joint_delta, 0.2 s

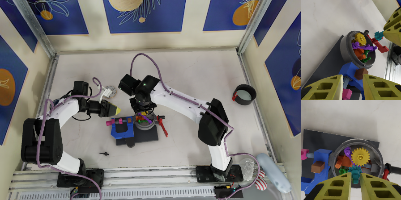R joints 55 113 105 -69 9 39, 267 27 158, 24 8 -97, 27 -96 -1, 9. L joints -3 87 48 -32 61 22, 275 140 134, 9 -88 -46, -63 -41 66, 22. Camera -175 -7 977, 51 0 -86, -3 -100 -1

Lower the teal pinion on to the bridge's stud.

R504511486475494551491 L523441434537501648499
